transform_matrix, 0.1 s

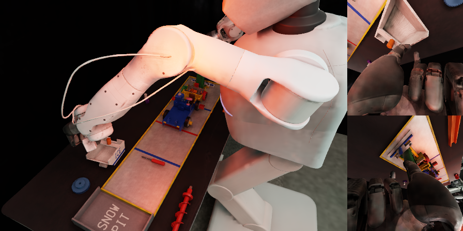R 343 -399 131, 5 8 -100, -99 10 -4, 36, tips -55 -70 198, -52 -115 199, -28 -77 96, -8 -81 90, 9 -89 81. L 590 265 93, 0 1 -100, 100 9 0, 16, tips -50 80 193, -49 105 193, -29 79 95, -10 81 92, 9 87 82. Camera 94 682 765, 27 -68 -68, -93 -36 0
right matrix: -0.095 -0.994 0.046 0.343 -0.992 0.099 0.082 -0.399 -0.086 -0.038 -0.996 0.131; gripper: 0.036; thumb: -0.055 -0.070 0.198; index: -0.052 -0.115 0.199; middle: -0.028 -0.077 0.096; ring: -0.008 -0.081 0.090; little: 0.009 -0.089 0.081
left matrix: -0.091 0.996 -0.004 0.590 0.996 0.091 0.011 0.265 0.012 -0.003 -1.000 0.093; gripper: 0.016; thumb: -0.050 0.080 0.193; index: -0.049 0.105 0.193; middle: -0.029 0.079 0.095; ring: -0.010 0.081 0.092; little: 0.009 0.087 0.082

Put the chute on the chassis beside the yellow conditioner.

right matrix: -0.079 -0.996 0.036 0.280 -0.995 0.081 0.059 -0.403 -0.062 -0.031 -0.998 0.098; gripper: 0.038; index: -0.051 -0.115 0.199
left matrix: -0.090 0.996 -0.003 0.590 0.996 0.090 0.011 0.265 0.011 -0.002 -1.000 0.093; gripper: 0.018; thumb: -0.049 0.081 0.192; little: 0.009 0.088 0.082
